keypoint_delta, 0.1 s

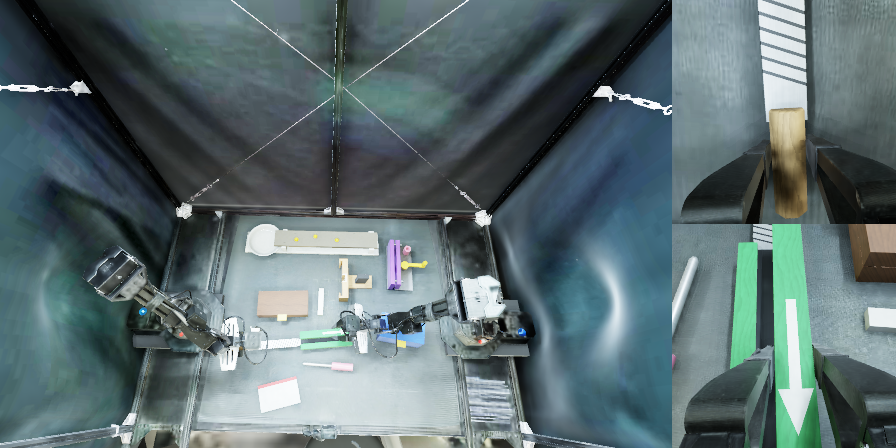R 16 1198 188, -84 54 -6, -7 -1 100, 23. L -291 1216 145, 25 97 2, 8 0 -100, 22. Camera 1239, 1 90 44, 100 -2 0

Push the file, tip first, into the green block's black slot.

R504500500498498503498499494 L501497500500498522503499478
